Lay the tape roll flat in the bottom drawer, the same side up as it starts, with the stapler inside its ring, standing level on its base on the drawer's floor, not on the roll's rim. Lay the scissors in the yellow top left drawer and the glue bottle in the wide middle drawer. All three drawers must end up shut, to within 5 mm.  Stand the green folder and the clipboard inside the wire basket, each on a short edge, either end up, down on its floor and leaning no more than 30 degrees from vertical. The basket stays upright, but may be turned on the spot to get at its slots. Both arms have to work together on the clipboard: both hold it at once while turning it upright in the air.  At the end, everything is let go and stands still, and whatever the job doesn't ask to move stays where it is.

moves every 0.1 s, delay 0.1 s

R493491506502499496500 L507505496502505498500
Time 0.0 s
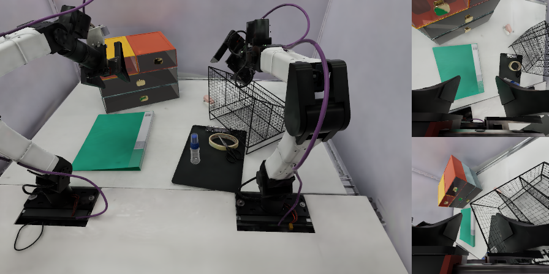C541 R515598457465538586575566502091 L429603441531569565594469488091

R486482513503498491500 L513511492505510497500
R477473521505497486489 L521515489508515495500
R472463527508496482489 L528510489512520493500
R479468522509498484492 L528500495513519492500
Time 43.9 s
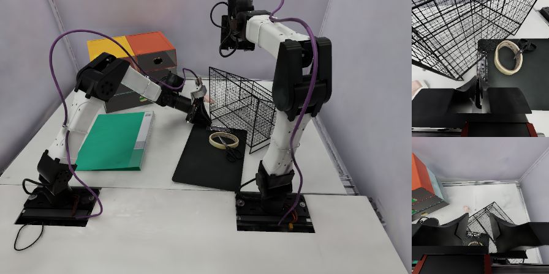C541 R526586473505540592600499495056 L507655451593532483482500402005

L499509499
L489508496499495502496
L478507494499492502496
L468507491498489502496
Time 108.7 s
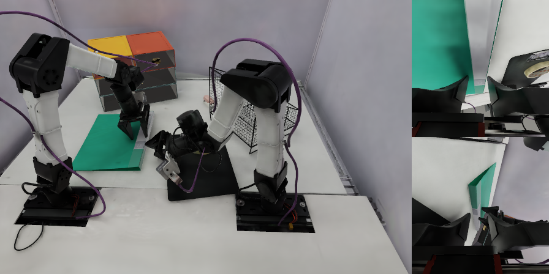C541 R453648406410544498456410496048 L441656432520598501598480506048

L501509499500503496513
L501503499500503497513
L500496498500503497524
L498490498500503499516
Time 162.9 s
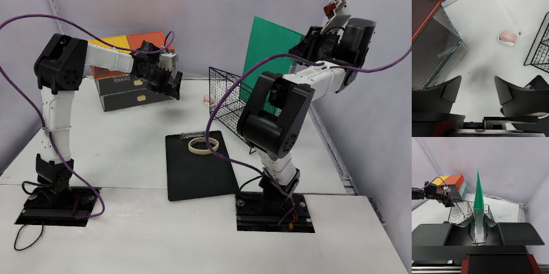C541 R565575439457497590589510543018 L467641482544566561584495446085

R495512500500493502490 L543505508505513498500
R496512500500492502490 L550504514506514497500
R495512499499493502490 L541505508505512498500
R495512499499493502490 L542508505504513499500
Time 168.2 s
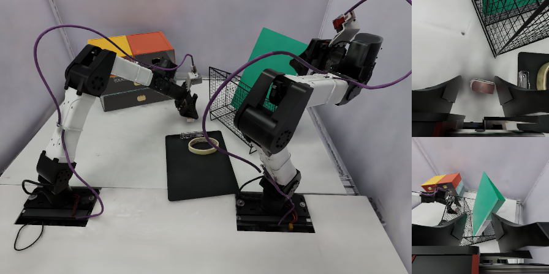C541 R572581436460496592591511540066 L492654471580557519524498403085

R504506492497502504500 L498481500
R502507494497501505500 L499485499
R500508496497500505500 L499494497
R499508498497499505500 L499502497
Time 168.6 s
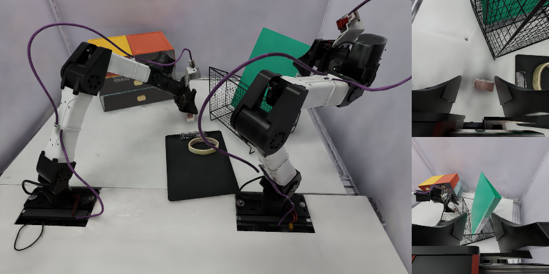C541 R573580434463496593592510538066 L491648472582554520523500403085

R499506499497499505500 L499507497
R499505499497499505500 L499507498
R500505499497499504500 L500506499
R500505499497500504500 L500505499
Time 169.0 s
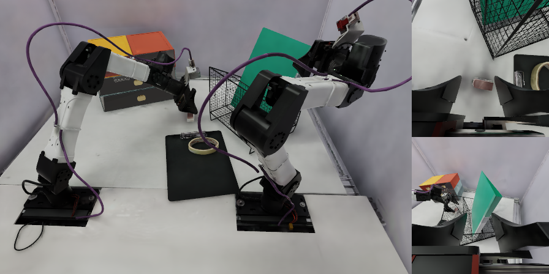C541 R573581433462496593592511538066 L491648471582554519523499403085

R500505500497500504500 L500504500
R500504500498500503500 L500504500
L501503500
L501503500
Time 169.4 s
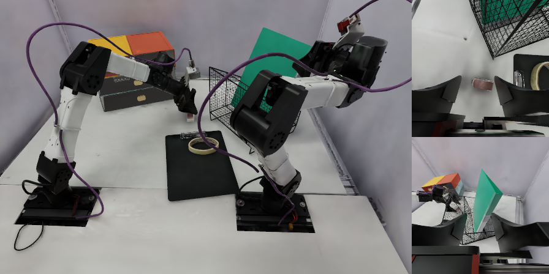C541 R573582433462497593591515538066 L491648471582554519523499403085

L501503500
L501503500
L501503500
L501503500
L500503500
L500503501
L500503501
L500503501
L500502500
hold
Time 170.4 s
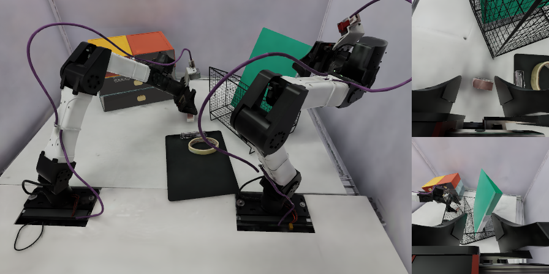C541 R573582433462497593591516538066 L491649471582555519523499403085

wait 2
L497499497500505500500
L493499494500509500500
L490498490500514500500
L486497488500517499500
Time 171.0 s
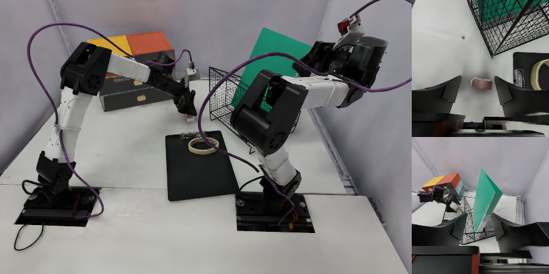C541 R573582433462497593591516538066 L490650470582555516520499402085

L488499490501516499500
L492501490501515498500
L498507492501512498500
L502512494500508498500
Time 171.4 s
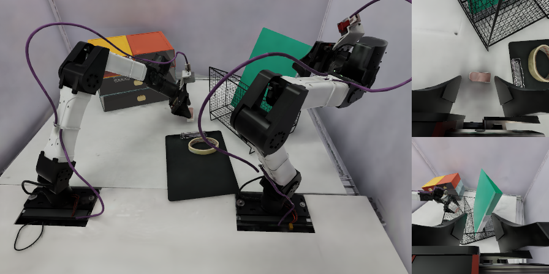C541 R573582433462497593591516538066 L486651467583556506508499400085

L503513497500505499500
L503511499500504498500
L504509500501503498500
L505508501502503497500
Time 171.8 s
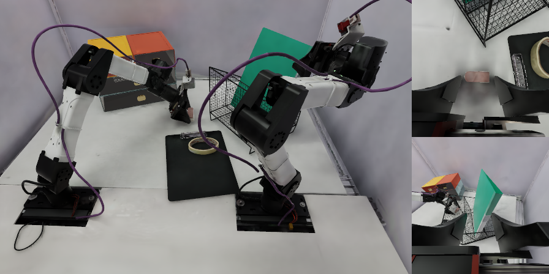C541 R573582433462497593591516538066 L486657466583556502504497400085

L505505500502503497500
L504502499501502498500
L502502497
L501502497
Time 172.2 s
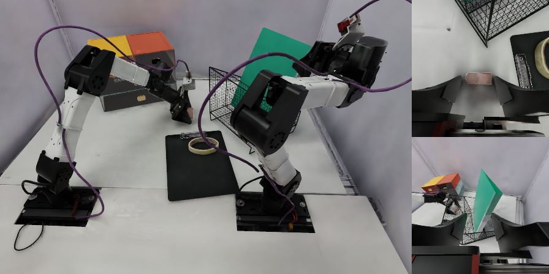C541 R573582433462497593591516538066 L487658467583555503504499400085

L500502497500502499460
L501502497500502499460
L500502497500502499460
L500502497499502499460
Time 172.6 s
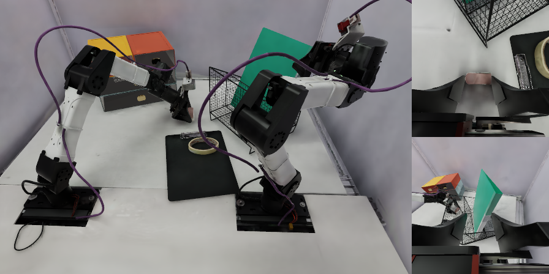C541 R573582433462497593591516538066 L487658467584555502503499400066

L500502498499501500460
L500502498499501500460
R490490494499501497500 L499489498
R479481487498502495500 L497476498
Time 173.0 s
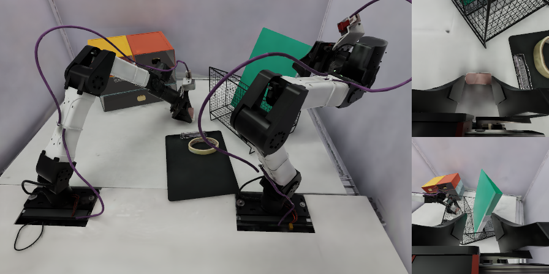C541 R573582433462497593591516538066 L487658467584554501502500400066

R468474483497503493500 L488468497498497501490
R462468482498505490500 L480461497499494501490
R458473484497505491500 L472454499500492501490
R471488490495505495500 L476455502502492500490
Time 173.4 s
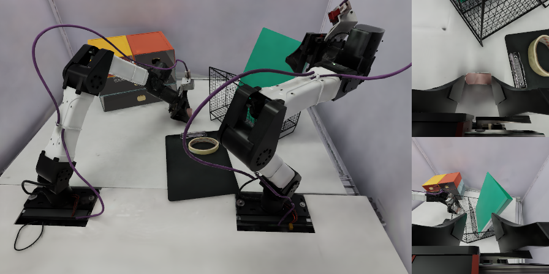C541 R564574428463500593593509537066 L485656464583555499502496400066

R473497496495506497500 L471457505502490500490
R471502501495506497500 L465464503501488500490
R462503503496506496500 L457469500499486502490
R475501502497506496500 L466471503501487501490
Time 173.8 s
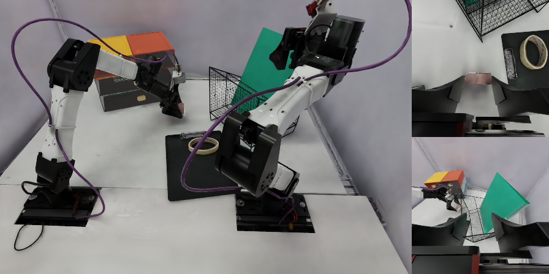C541 R551573427463504593593507537066 L476650463583555504508495400066

R480504505499509496500 L466468506502487501490
R483509511500510497500 L465468503502486501490
R475515517499509498500 L458468502501485501490
R484511514500508498500 L466470505502487501490
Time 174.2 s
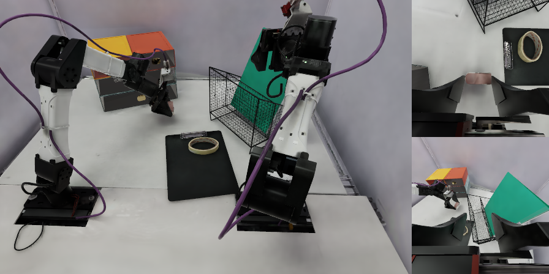C541 R538575427461507592592504539066 L466646462582557510517493402066

R490505516503512498496 L465469506502486501490
R491502519505513498495 L464472503501486502490
R478505521506510498500 L456474498500485503490
R484501517506508499500 L464475501501487502490
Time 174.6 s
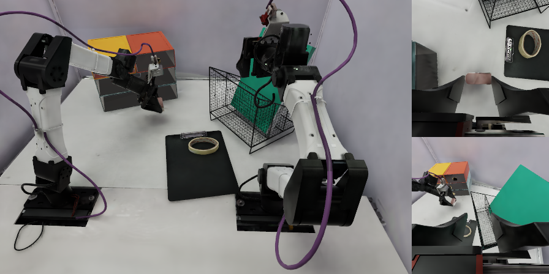C541 R529581430461511592592504538063 L457642462580557518527493404066

R488499520506511499500 L463474502501486502490
R486497521507511500500 L463476499500486502490
R476499522507509500500 L457477496499485503490
R480497518507507501500 L463478498499487502490
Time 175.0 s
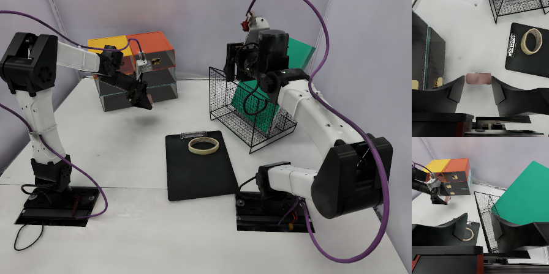C541 R520586434463512592593501537062 L446638461577558526536493407066

R484497519507508501500 L463476499500487502490
R481495520508508502500 L462478497499487502490
R471493519509506502500 L457478494498485503490
R476492516508505502500 L463480496499487503490
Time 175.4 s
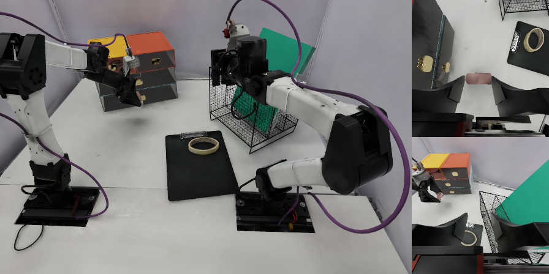C541 R510592439465514593593499536062 L436634461574559533545492411066

R478495517507506502500 L463479495499487503490
R478494518508506503500 L463480494499488503490
R469497520508505503500 L457480492498486503490
R475496516507504503500 L462481494499488503490
